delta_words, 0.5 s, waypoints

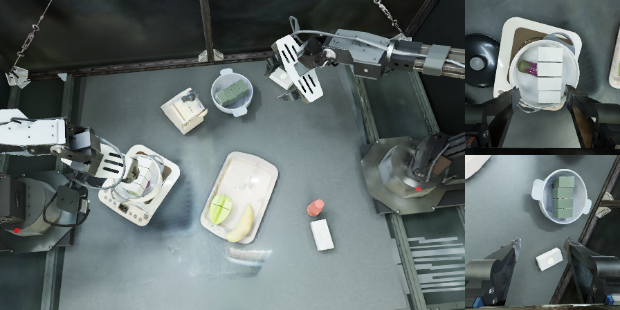R 94 684 453, -37 90 22, -48 -38 79, 54. L -256 702 240, 14 99 3, 95 -12 -30, 53. Camera 849, -1 93 37, 100 1 0

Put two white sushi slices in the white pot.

R right 1 down 2 tipaway 0 open 1 L left 33 up 17 near 10 tipaway 3 tipright 17 open 1
